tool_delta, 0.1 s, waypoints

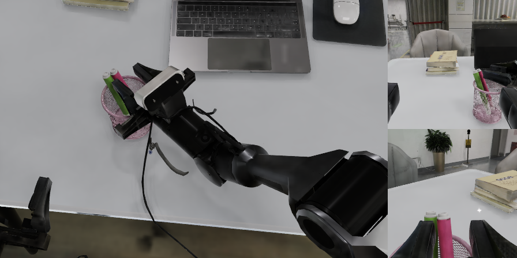R -109 609 400, -70 7 71, 72 0 70, 29. L -254 536 192, 16 -2 99, 99 6 -16, 89. Camera 733, 0 89 45, 100 0 0

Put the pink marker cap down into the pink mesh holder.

R501500501500500500501
